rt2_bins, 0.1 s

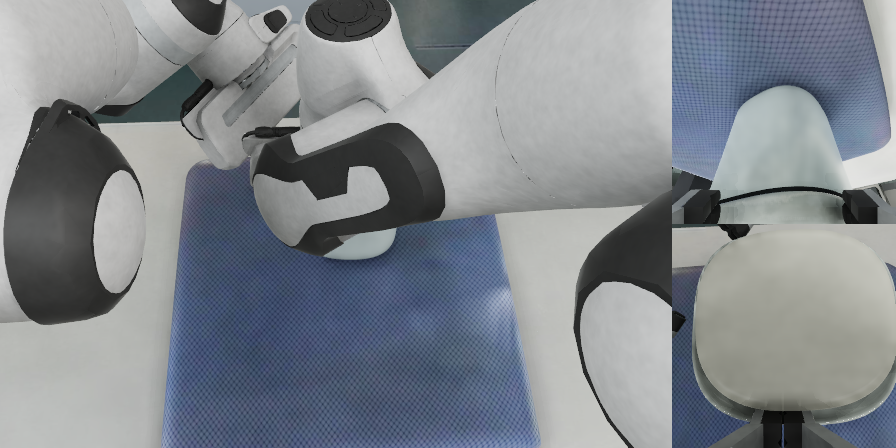R 553 -7 205, 10 0 -100, -2 -100 0, 1. L 650 47 190, -38 -58 -72, 83 -56 2, 67. Camera 59 10 874, 56 -1 -83, -2 -100 0

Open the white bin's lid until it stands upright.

0 130 128 134 129 127 128 255 128 128 128 129 128 129 34
